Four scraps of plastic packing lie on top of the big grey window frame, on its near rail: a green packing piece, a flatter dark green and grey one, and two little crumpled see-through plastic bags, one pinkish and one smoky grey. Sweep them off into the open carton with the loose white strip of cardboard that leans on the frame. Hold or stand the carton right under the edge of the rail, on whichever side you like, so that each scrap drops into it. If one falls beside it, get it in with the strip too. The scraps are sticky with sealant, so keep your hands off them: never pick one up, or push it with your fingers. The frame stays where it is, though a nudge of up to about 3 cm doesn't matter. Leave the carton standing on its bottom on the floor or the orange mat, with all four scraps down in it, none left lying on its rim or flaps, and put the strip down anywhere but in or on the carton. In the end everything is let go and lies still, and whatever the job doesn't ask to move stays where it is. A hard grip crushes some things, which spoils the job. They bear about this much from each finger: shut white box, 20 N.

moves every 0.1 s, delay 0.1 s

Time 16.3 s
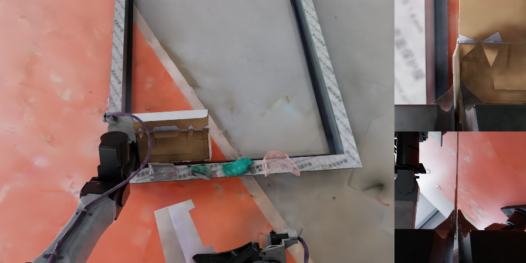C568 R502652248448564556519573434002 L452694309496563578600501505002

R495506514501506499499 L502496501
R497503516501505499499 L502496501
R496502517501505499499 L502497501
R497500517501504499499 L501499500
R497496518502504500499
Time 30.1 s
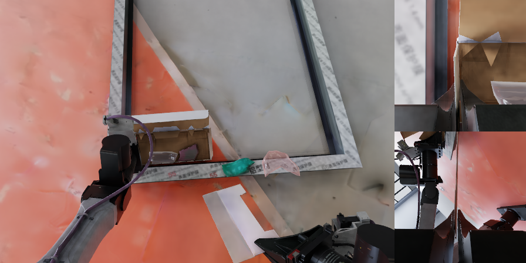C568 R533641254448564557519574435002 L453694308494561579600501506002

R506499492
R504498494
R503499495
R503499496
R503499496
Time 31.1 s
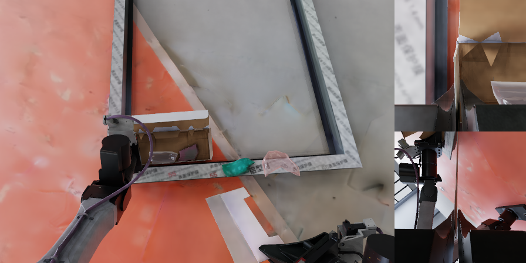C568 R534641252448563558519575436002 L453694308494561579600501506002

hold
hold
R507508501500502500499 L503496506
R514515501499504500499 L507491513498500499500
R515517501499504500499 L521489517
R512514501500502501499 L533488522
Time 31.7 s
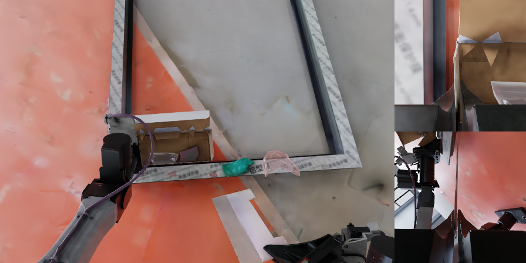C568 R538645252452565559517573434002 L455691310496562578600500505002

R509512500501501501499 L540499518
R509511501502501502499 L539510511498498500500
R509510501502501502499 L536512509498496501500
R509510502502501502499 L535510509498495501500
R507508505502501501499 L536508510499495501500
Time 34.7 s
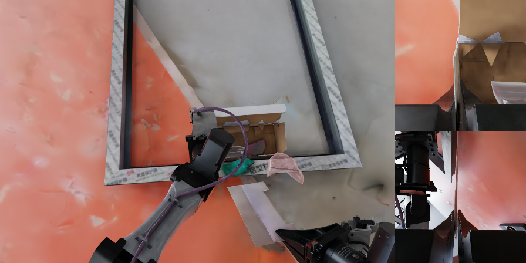C568 R546655260455564562510573432002 L502694313495561579600500506002

L500498501
L500498501
L501498501
L501498501
L501498501
L501498501
L501497501
R501498505 L503501499500499499500
R502497511 L506504496500498499500
R500497516 L506503496
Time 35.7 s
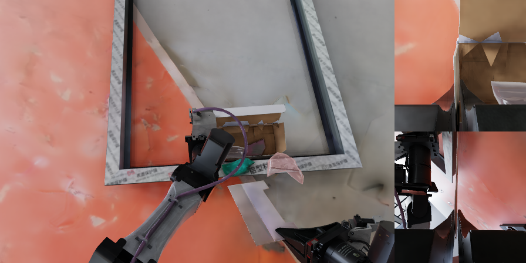C568 R546654261455564562510573433002 L502694313495561579600500507002

R498498517 L504503497
R498499518 L501504498
R499501519 L499504499
R500502521 L499504499
R500503522 L499504499
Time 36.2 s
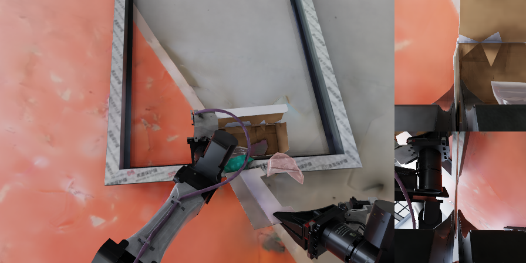C568 R545653270453562562511574434002 L504694312495561579600499507002

R500502524 L499504499
R500501525499502499499 L499503499
R501500527499503499499 L500502499
R501500529498503499499
R501498534498503498499
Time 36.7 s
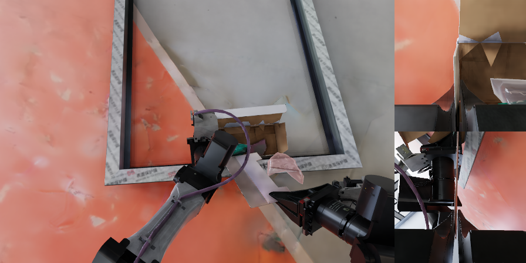C568 R544652279452562562510574434002 L503695312494561579600500508002

R501497539498503498499
R502498528499502498499
R504490504
R506482482
R507473472
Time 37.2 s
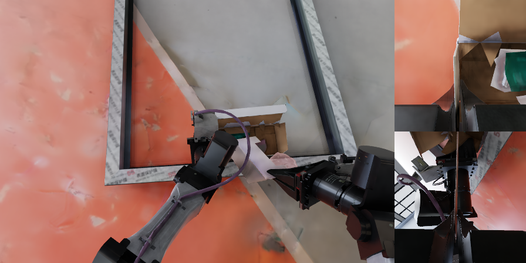C568 R543650289452564561510573432002 L503695312494561579600500508002

R506474479503502498499
R509477475505502498499
R512487467502502498499
R514490458
R514497453
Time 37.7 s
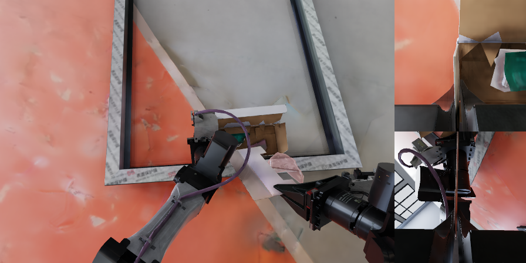C568 R544640278454563562510573433002 L503695312494561579600500508002

R513506451500499499499
R511512454
R507511466
R505511470
R505511472
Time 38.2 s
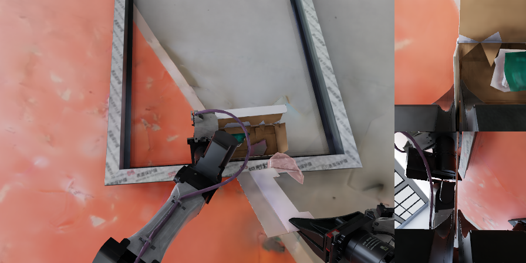C568 R549637263455563564510575434002 L503695312494561579600500508002

R505512473499499501499
R504510477
R502510479
R501510482
R501511484
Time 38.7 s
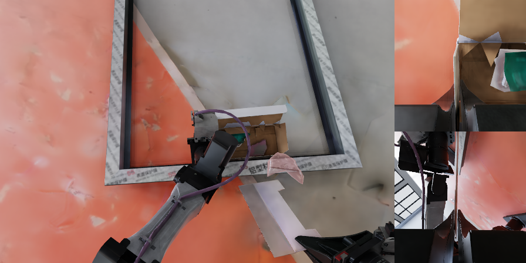C568 R550637255455562564511575435002 L504695312494561579600500508002

R501511484
R501511484
R501510485
R500510488
R499510491
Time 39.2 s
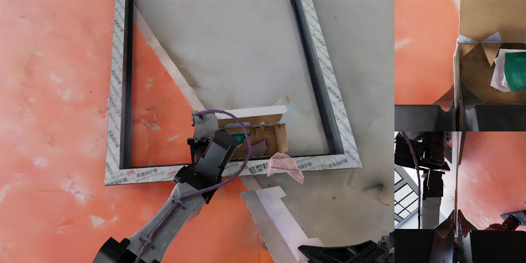C568 R551638251455562564511575435002 L503695312494562579600500508002

R499510492
R499510493498500502499
R499510493497500502499
R499510493497500502499
R499507495
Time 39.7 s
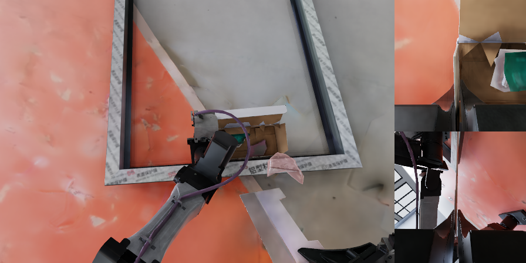C568 R551639251455562564511575435002 L503695312494562579600500508002

R500504497
R500502498
hold
hold
hold
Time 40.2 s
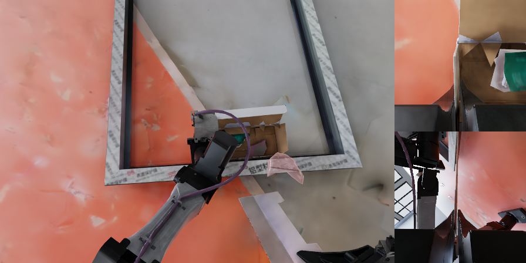C568 R551640250454562563511574434002 L503695312494562579600500508002

hold
L499493506
L499486512
L498482520502501497500
L498480528505501493500
L495485528505501492500
L492489526504500493500
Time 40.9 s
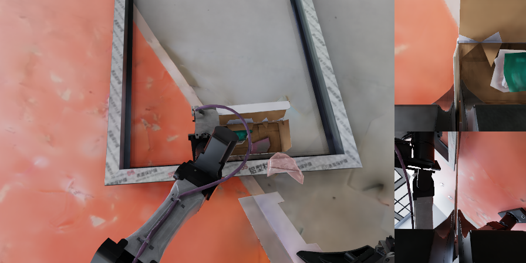C568 R551640249454563563511574434002 L505692315498561579600495506002

L493491523504501495500
L496491518504501496500
L497493517505501494500
L495496517506500491500
L492500513504499492500
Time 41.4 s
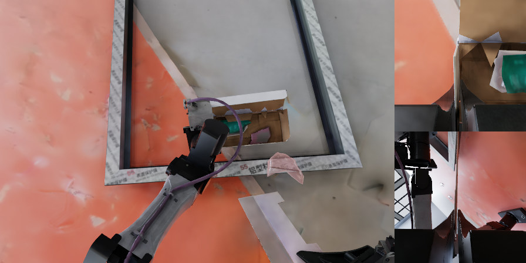C568 R551640249454563563511574434002 L505690320504556583599487505002

L489507505502499495500
L491506503503498496500
L493502502505498497500
L492499502505497499500
L492495502506497500500
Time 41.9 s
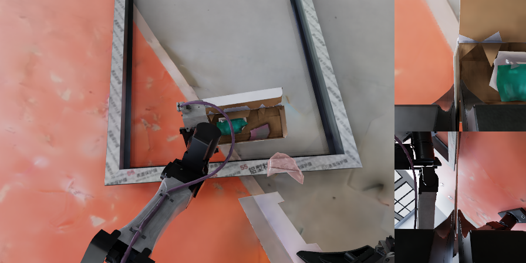C568 R551640249454563563511574434002 L504693322507550586598480504002

L492492503507497500500
L491490503508496501500
L491489503508496502500
L492487502508496502500
L494486502508496502500
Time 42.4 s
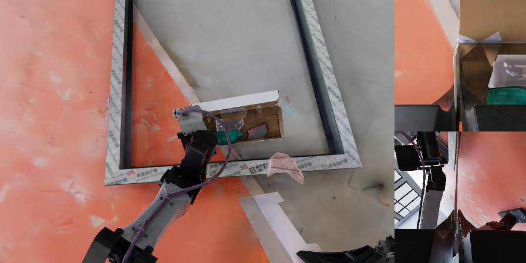C568 R551640249454563563511574434002 L503694322505543590597478505002

L495486501508497503500
L496485501509497503500
L495487501507498503500
L495488501504498502500
L495488502503498502500
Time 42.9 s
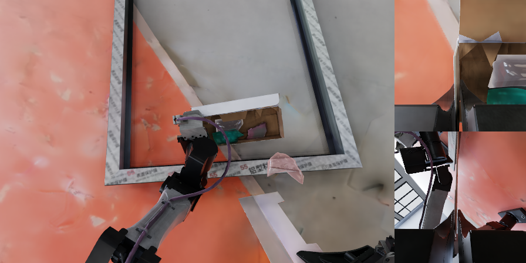C568 R551640249454563563511574434002 L503694322503537593598479505002

L496487502503498501500
L496487502503498501500
L498487502
L499488502
L500488502
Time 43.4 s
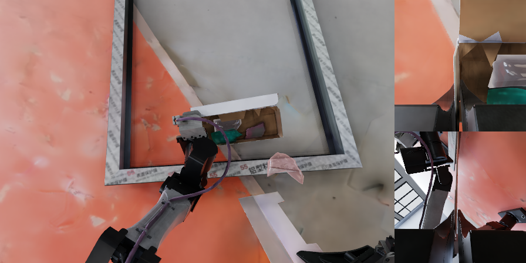C568 R551640249454563563511574434002 L501693322501536593598481507002

L501491501
L501495501
L501498501
hold
hold
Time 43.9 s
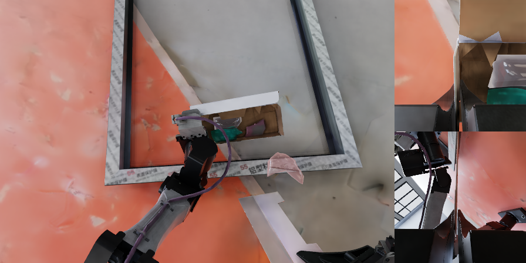C568 R551640249454563563511574434002 L501691323501535594598480507002

R512507501500496501499 L508501501494501502500
R525515502501492503499 L516502502488502505500
R523513503503490502499 L518496505492502503500
R524513505507486501499 L522493511493502501500
R527512503509484500499 L520507507487501504500
R523508504509486499499 L516513507488500503500
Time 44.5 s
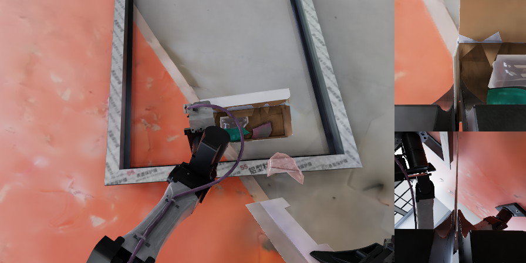C568 R560647249447563557508570429002 L506687322500547588599488506002

R527509507511485497499 L520518505488501503500
R531508507512484497499 L521524502484501505500
R528506508511487498499 L518523503487500503500
R528509510511487497499 L517522499491500501500
R526507512511488497499 L512523494492499501500
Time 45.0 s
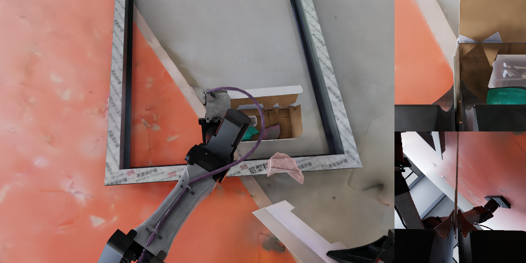C568 R570654250435558549514573433002 L512686321498561579600497505002

R525507512509490497499 L510523493492499501500
R517504516507493498499 L509525493493499500500
R510499518506496497499 L506525493494499500500
R507497520505497497499 L504525493494499501500
R505497518504498498499 L503525494494499501500
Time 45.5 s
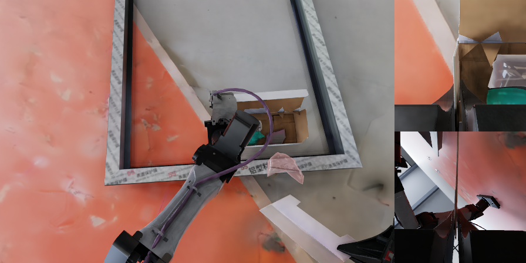C568 R576656253432556547519576438002 L515687318498564576600498505002

R503497518503499499499 L502525494495499501500
R502497518503499499499 L502525494495499501500
R502496519503499500499 L501526493494498502500
R502496519 L501527492494498502500
R502497519 L500527492494498502500
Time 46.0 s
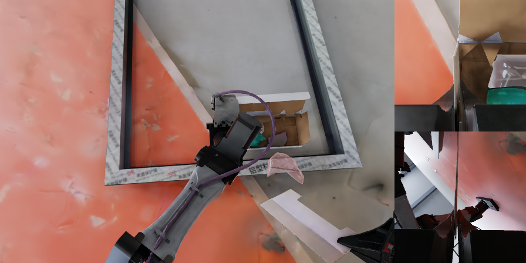C568 R576656257432556547520576438002 L516687316498566575600498504002

R501496518 L500526493495498502500
R501496515 L498526494495498502500
R501496512 L497526495495498502500
R502497511503499499499 L496526495494498503500
R502497511503499499499 L496526495494498503500
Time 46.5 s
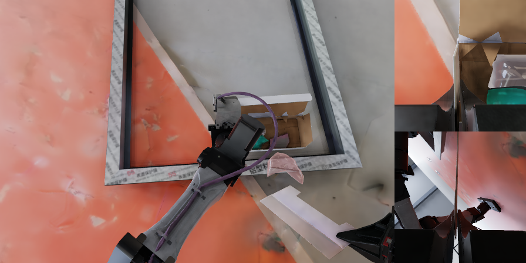C568 R576656259432556547519576438002 L517687316498566575600497504002

R502497510503499499499 L496525496495498502500
R501497508 L498521498496499502500
R500498505 L498516499497499501500
R500499503 L498509499
L499503500
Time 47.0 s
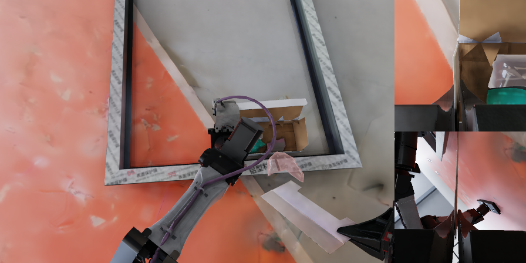C568 R577655261432555548521577440002 L517694314496569572600500506002

hold
hold
hold
R499501506 L499500498
R498501513 L499502496501500501500
R497500519 L499502496
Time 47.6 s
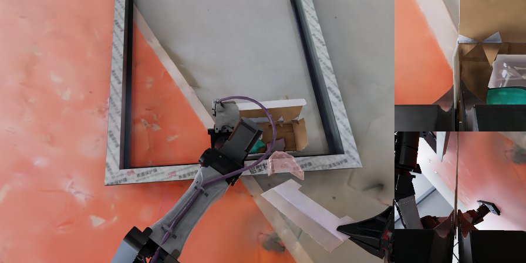C568 R577656263432556548522578441002 L516694314496570572600500506002

R497498520 L500499497
R497496521 L502494499
R497496522 L503493500
R497496522 L502493499
R497497522 L502492500
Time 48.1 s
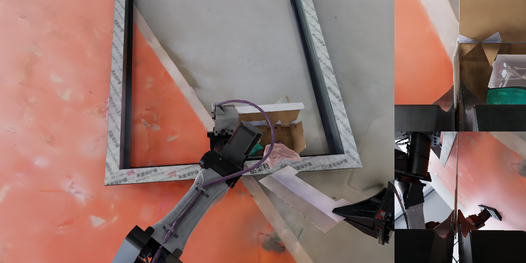C568 R576655273432556548523578442002 L516696313495570572600501506002

R497501522 L501492501
R497505522 L501491501
R498509521498501502499 L501491501
R498512521 L502492501
R499516519496501500499 L502492501
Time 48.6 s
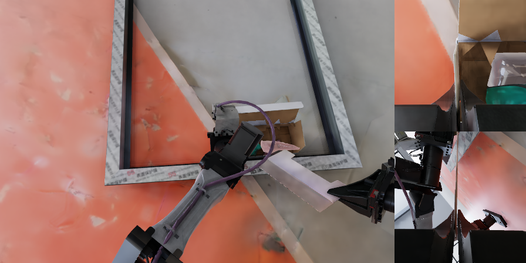C568 R575655283431552550521581445002 L516696313494569572600502506002

R500519516494501499499 L502492501
R501519512493502498499 L502493501
R502518509492502497499 L502493501
R502503497492503496499 L501494501
R503489487492504496499 L501495501
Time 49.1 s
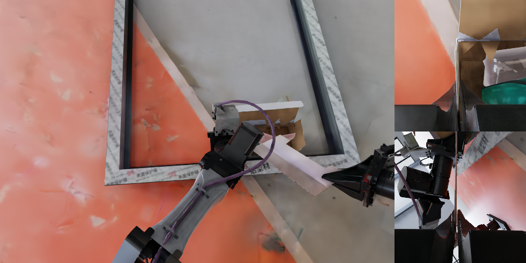C568 R573656290429549551518583447002 L516695313494569572600502506003

R503486484493504495499 L502496500
R503478477496505493499 L502498500
R503471472498506491499
R504473473499506492499 L501503500
R505480467501509492499 L500505500
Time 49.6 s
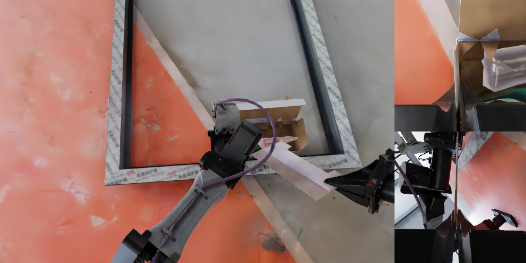C568 R572647284432553551518580442002 L516693313496568573600500506003

R504490463500510494499 L499506500
R502496460499511495499 L499506500
R503500472499508496499 L499506500
R503503476498507497499 L499506500
R503505477498506497499 L499506500
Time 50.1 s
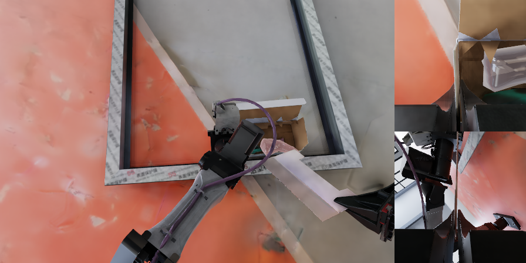C568 R572642274439553559516581443002 L517693313496568573600500506003

R502505476498506497499 L499506500
R501503478499506496499 L499506500
R501504480499505497499 L499506500
R501506481498505497499 L499506500
R502506482498505498499 L499506500
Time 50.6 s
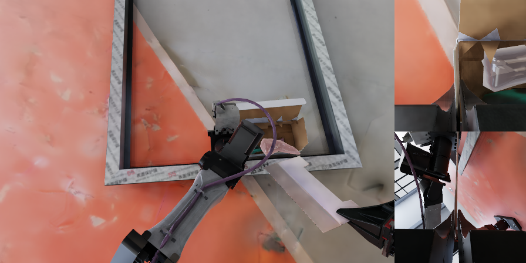C568 R572641268443553562514581444002 L517693313496568573600500506003

R501506482498504498499 L499505500
R501506483498504498499 L499505500
R500506485498503498499 L499505500
R499506487497502498499 L499505500
R499507489497502498499 L499504500
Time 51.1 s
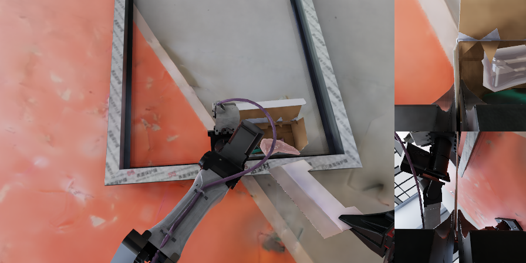C568 R573640266446553565513582444002 L516694313496569573600500506003

R500507489497502498499
R500507489497502498499
R500507489497501498499
R500506492
R501504495
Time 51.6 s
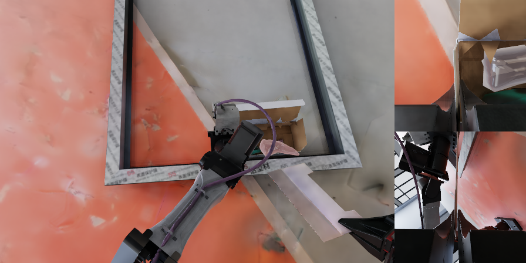C568 R573641264447555564513581442002 L516694313495569572600500506003

R500503497
hold
hold
hold
hold
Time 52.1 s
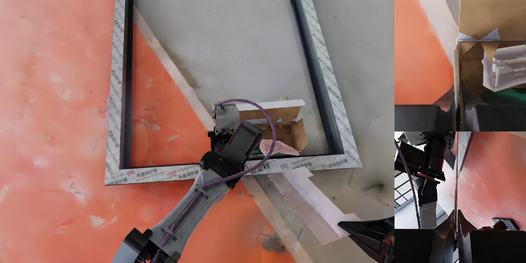C568 R573642263447556564515580442002 L516694313495569572600500506003

R488500509497497505499 L496494508
R476500517494494510499 L492487515499502499500
R467500524490491514499 L480488514497502499500
R465499530489490516499 L468492512496502499500
R466495534490491517499 L459497507494501500500
R465491535492491517499 L458497502494501500500
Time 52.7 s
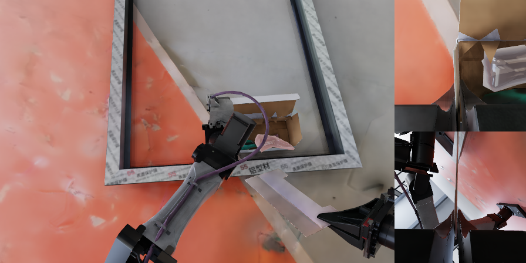C568 R562645268435556551512574434002 L511693318496570571600500506003

R469495535494493515499 L460496497493503500500
R474500535495495513499 L462491496494503499500
R483498526497498510499 L475482498497503498500
R488500522498499507499 L480483498499503498500
R491503522500500505499 L484487497499503498500
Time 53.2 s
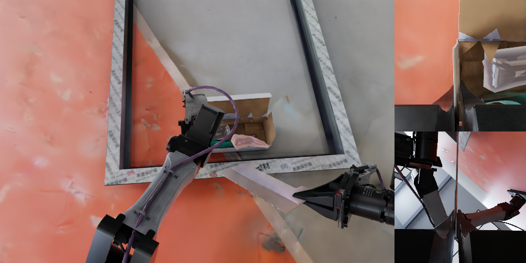C568 R553648278424551541508570429002 L496697319493577564600503507002

R491508523500499504499 L488490496499503498500
R491510520498499505499 L490490498500503498500
R491510516497499505499 L492491497
R492506512498499504499 L492491497
R492505510498499504499 L492492497
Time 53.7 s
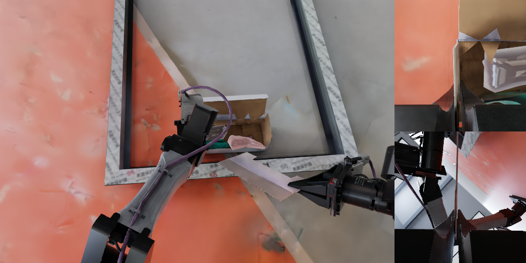C568 R552652284424550542508571430002 L494698319495577563600502505002

R492506510498499504499 L491493497
R492509510498499504499 L491495497
R492510510497499504499 L490496496
R491511509496498504499 L490497496
R491510508496498504499 L490498496
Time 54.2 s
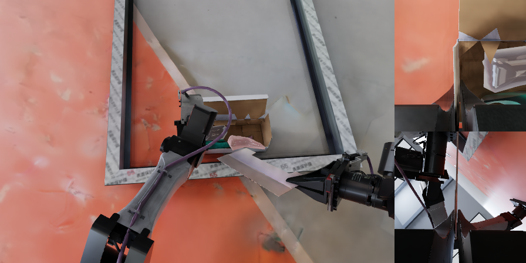C568 R552653286425550543507572430002 L494698319496577564600502504002

R492508507497498504499 L490498496
R493505506498499504499 L490498496
R493504505498499504499 L490498496
R493504504498499504499 L490498496
R493504503498498504499 L491498496
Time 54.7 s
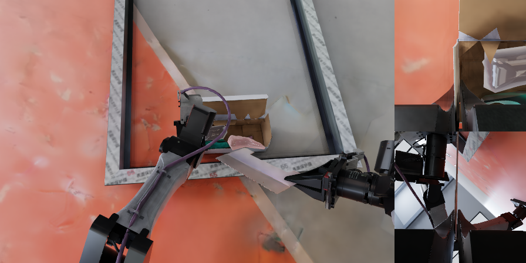C568 R551654288424549543507572430002 L494698319497577564600501504002

R494505502497499503499 L493497497
R497503502 L497497497
L500496498
L501497499
L502497500
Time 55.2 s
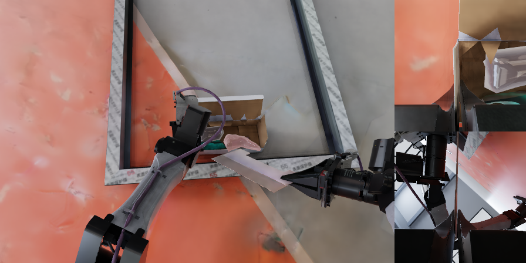C568 R550656288422548541505569428002 L491698318497578563600501504002

L502496500
L502496500
L502497501
L502497501
L502497501
L502497501
L502497501
R500503503 L502497501
R499506506 L502497501
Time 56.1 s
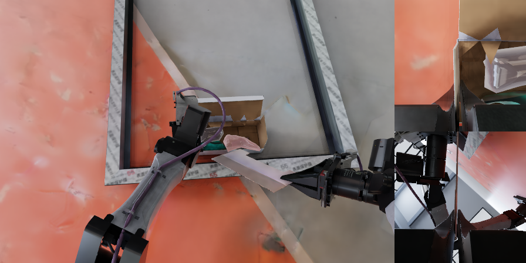C568 R550656288422548541505570428002 L491698318496578563600502504002

R499508507 L502497501
R499508507 L501497501
R499508507 L501498501
R499507507
R499507507
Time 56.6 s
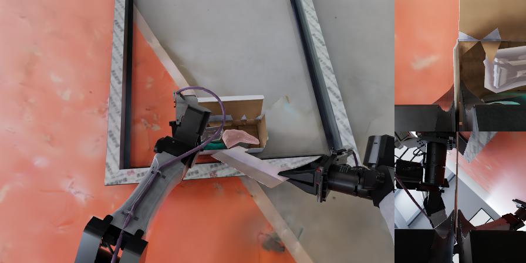C568 R549659292422548541506570429002 L491698318497578563600501504002

R499507507
R499506507
R500506508
R500505508
R500504509
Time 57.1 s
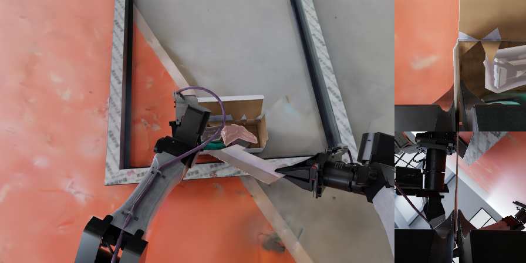C568 R549663294422548540505570428002 L491698318497578563600501504002

R500502510
R500500511
R502479501
R504459491502501498499
R510449476508505493499
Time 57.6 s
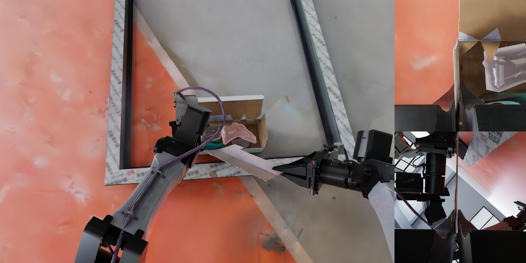C568 R548663294421548538504566425002 L491698318497578563600501504002

R515445463514509489499
R519448452516513485499
R523460449513516485499
R517481465506512489499
R512496483501508493499
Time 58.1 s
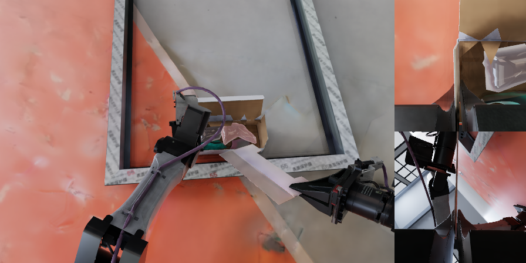C568 R552640278433548556506579440002 L491698318497578563600501504002

R508506494497505496499
R507508495496504497499
R507506496497504498499
R507505496497504498499
R505503497498503498499
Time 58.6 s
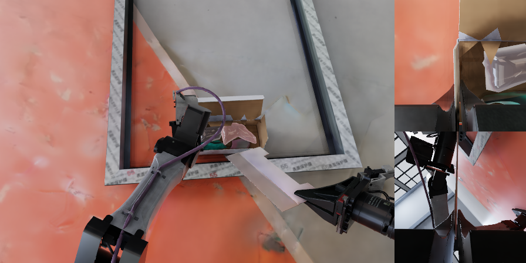C568 R553642277435551557506578438002 L491698318497578563600501504002

R503500497
R501498498
R500498498
hold
hold
